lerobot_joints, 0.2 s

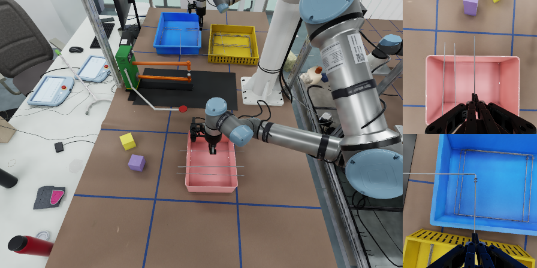R joints 58 -94 111 -79 126 36, 437 -540 142, 0 0 -100, 10 -99 0, 4. L joints -55 -70 -118 -114 -126 -49, 341 596 157, 0 0 -100, 5 -100 0, 4. Camera 386 1100 1007, 1 -58 -82, -100 -4 2
{"right_j1.pos": 57.5, "right_j2.pos": -94.2, "right_j3.pos": 110.9, "right_j4.pos": -79.2, "right_j5.pos": 125.6, "right_j6.pos": 36.1, "right_grip.pos": 4, "left_j1.pos": -55.0, "left_j2.pos": -69.9, "left_j3.pos": -117.8, "left_j4.pos": -113.9, "left_j5.pos": -125.5, "left_j6.pos": -48.7, "left_grip.pos": 4}

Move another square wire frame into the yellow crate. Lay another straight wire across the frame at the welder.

{"right_j1.pos": 44.9, "right_j2.pos": -95.4, "right_j3.pos": 120.6, "right_j4.pos": -80.4, "right_j5.pos": 119.3, "right_j6.pos": 48.7, "right_grip.pos": 0, "left_j1.pos": -46.3, "left_j2.pos": -75.9, "left_j3.pos": -123.2, "left_j4.pos": -107.6, "left_j5.pos": -120.3, "left_j6.pos": -56.7, "left_grip.pos": 0}
